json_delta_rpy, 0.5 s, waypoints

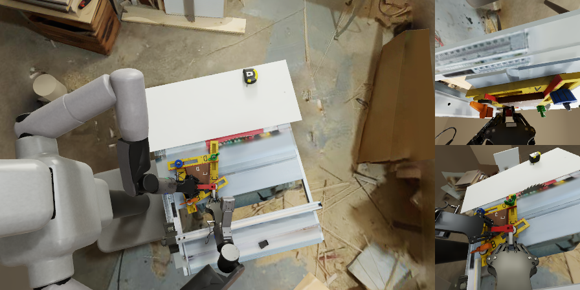R 448 -74 50, -1 77 -64, 93 -22 -29, 11. L 403 -26 41, 67 -15 -73, 21 98 0, 16. Camera 460 -84 1135, 4 18 -98, 97 -23 0

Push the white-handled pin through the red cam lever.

{"right": {"position": {"x": 0.1, "y": 0.4, "z": -0.4}, "rotation": {"roll": 0.0, "pitch": 0.1, "yaw": 0.1}, "grip": 0.32}, "left": {"position": {"x": -1.1, "y": 0.4, "z": -1.6}, "rotation": {"roll": -0.1, "pitch": 0.2, "yaw": -0.1}, "grip": 0.40}}
